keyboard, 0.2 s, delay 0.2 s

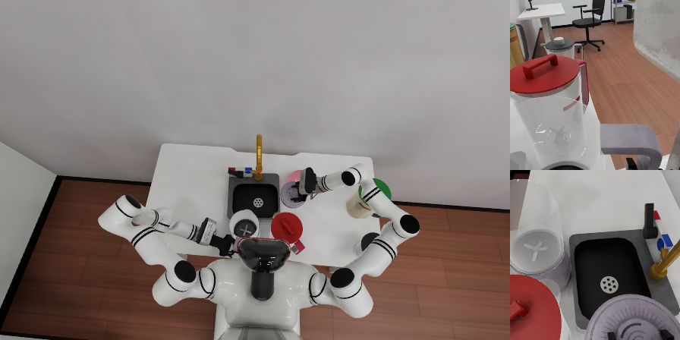R 167 1096 395, -47 87 13, 12 -9 99, 50. L -78 1148 166, 80 56 -22, -30 5 -95, 14. Camera 1345, 0 91 42, 100 0 0

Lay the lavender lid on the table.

R> d16 f22 s7 k1 e2 x41 L> x14
